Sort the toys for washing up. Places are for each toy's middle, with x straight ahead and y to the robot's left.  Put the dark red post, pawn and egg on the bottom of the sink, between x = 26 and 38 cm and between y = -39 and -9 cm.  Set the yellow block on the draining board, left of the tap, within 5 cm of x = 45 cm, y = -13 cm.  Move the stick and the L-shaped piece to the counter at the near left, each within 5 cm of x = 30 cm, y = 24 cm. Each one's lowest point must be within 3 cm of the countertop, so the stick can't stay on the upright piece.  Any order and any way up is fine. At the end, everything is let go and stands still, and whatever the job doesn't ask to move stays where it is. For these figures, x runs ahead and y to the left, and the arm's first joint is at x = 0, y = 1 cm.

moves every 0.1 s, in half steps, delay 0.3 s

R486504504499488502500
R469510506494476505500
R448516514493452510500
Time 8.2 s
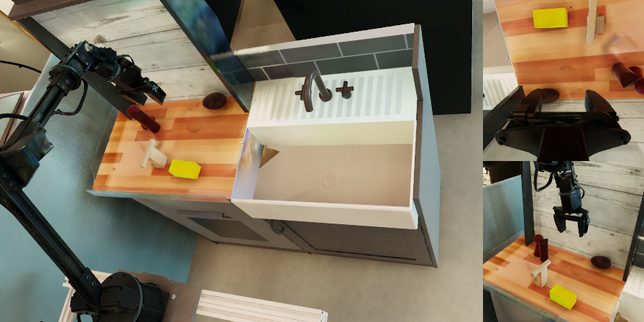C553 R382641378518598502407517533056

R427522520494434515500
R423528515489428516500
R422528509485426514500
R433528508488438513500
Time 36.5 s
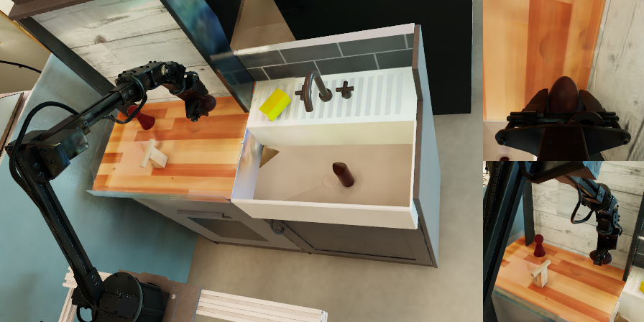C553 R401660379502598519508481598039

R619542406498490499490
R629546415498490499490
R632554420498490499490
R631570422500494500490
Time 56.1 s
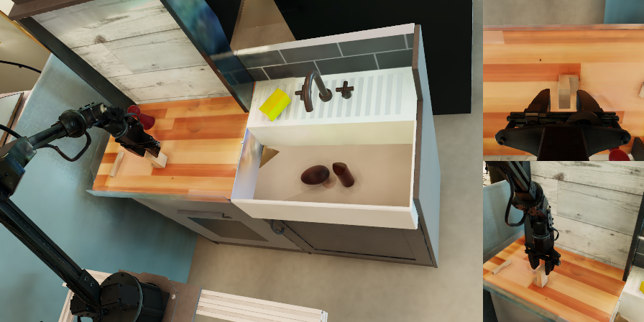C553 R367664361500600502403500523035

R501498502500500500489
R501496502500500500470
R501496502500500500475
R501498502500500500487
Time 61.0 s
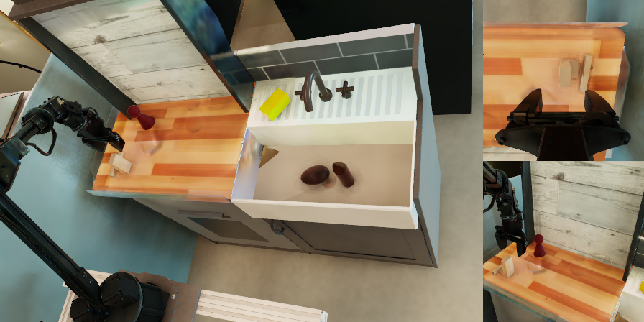C553 R345654373500600501402500521055

R529500550
R522508538
R514512529504496499500
R509516526510496501500
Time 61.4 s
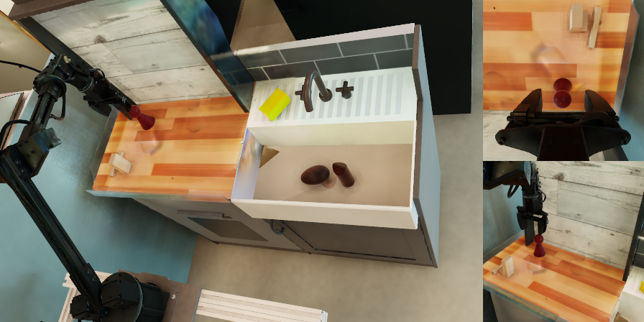C553 R351649387500600500402500521055

R500510508504496501500
R495500494498498501500
R497500495
hold
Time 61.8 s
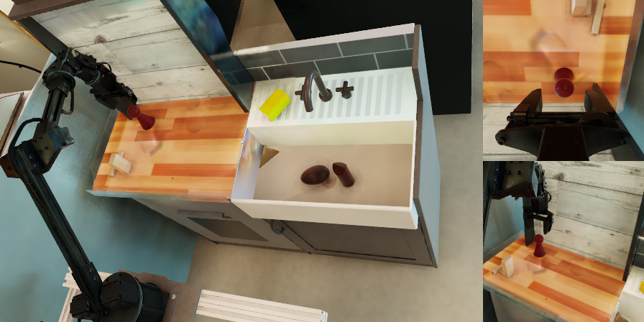C553 R352652391500600502402500521055

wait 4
R500526500
R501554498
R499560496498496499500
R500558494496496499500
R499542496
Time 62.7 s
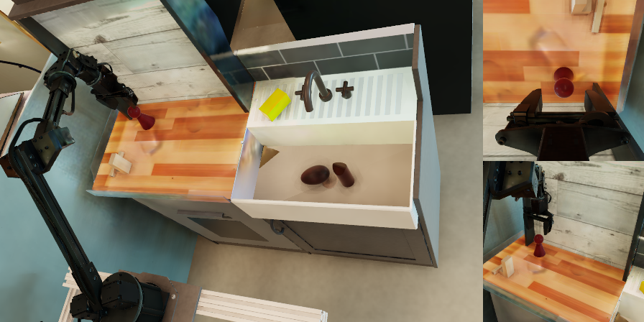C553 R352655391500600503402499521055

R501528496
R502508499498498499489
R502494501498500499489
R501494502500500500460
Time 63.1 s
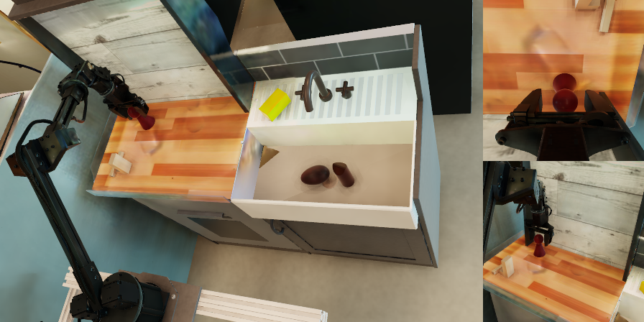C553 R353663391500600502402500521055

R501498502500500500460
R499498502502500501468
R499498502502498501471
R499498502500498500471
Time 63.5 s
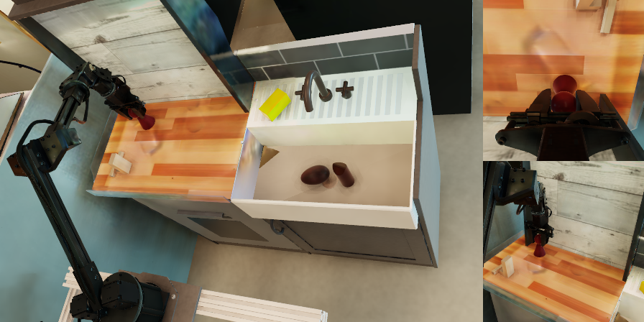C553 R353663390500600501402500520030

R500498500500500500471
R499478502
R499458504
R501442504
R502430509
R500436508
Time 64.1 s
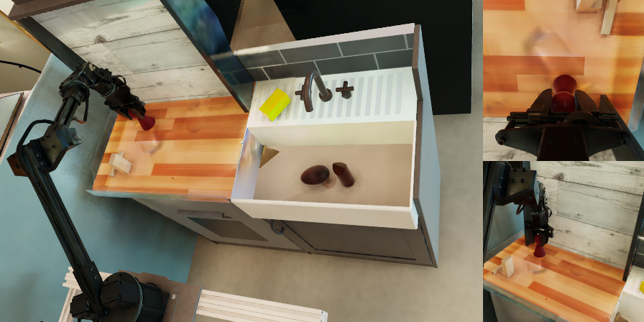C553 R353662389501600498402501520030

R500450506
R499478504
R497500503
R497502503
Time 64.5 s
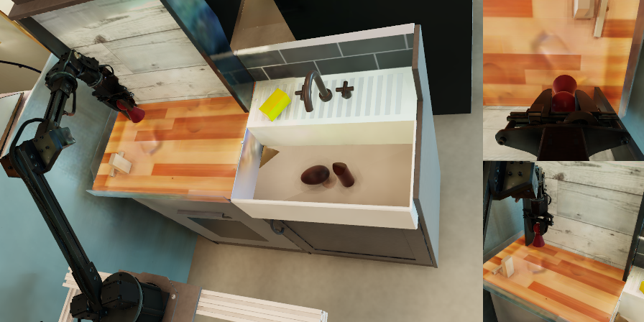C553 R353651390501600500402501520030

hold
hold
hold
hold
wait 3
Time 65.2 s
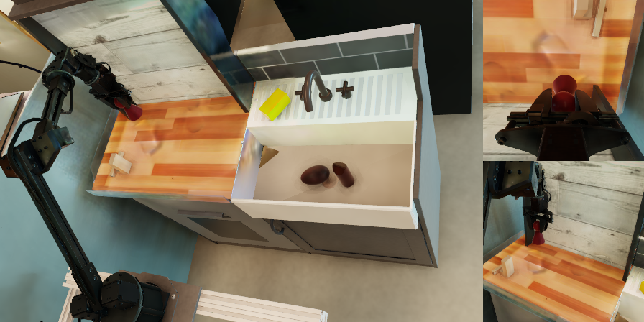C553 R352651390500600500402500520030

hold
R507488498
R512476493
R555478470500504500490
R591484452500506500490
R621486442500512500490
R634488439502516499490
R636494435502518499490
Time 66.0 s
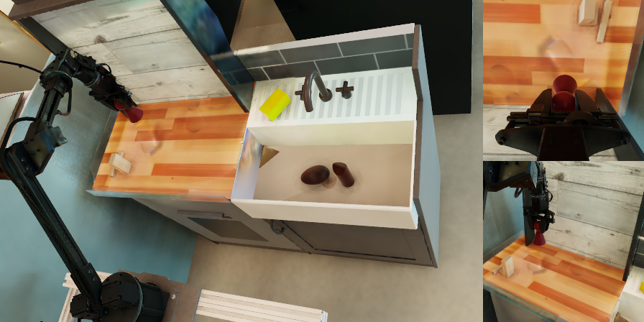C553 R359650384501600499402501520030

R634498435502518501490
R634500433502518501490
R635504431500518500490
R635508431500518500490
